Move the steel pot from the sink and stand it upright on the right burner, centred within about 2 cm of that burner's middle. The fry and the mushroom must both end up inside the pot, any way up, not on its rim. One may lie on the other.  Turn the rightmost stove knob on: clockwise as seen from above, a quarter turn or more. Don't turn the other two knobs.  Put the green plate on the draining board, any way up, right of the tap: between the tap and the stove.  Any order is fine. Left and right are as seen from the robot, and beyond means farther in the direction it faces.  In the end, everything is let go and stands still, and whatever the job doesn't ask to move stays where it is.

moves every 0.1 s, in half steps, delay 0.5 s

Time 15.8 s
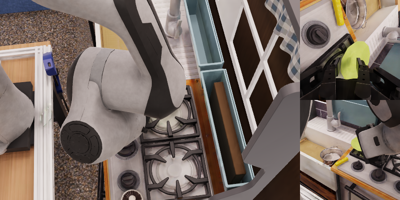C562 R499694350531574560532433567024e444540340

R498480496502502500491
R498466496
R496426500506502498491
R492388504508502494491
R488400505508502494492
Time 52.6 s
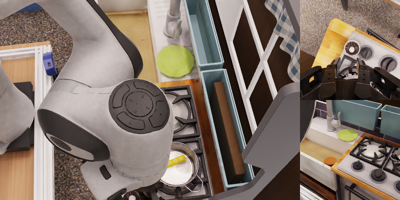C562 R493682296499600499444501583036e424535330

R484516507
R488514507
R492512510
R492510510
R492510510
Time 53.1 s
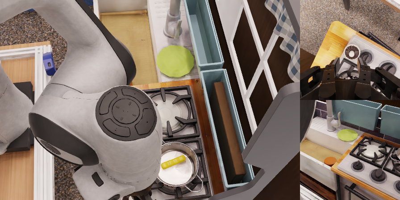C562 R491684295500600499440501580036e423535330

R491510512
R494510510
R496508508
R498504504
hold
hold
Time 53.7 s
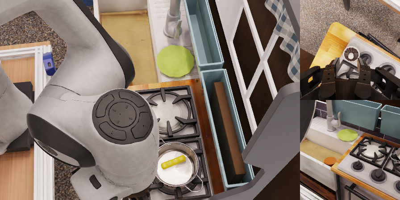C562 R490684295500600500439500579036e424535330

hold
hold
R502516500
R502534498
R500544498
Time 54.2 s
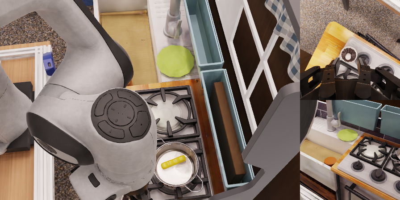C562 R489686296500600500439500579036e426536331

R496550494
R496542494494498506500
R500532496496498506500
R506516496
R510506497
R510498495
R510496495
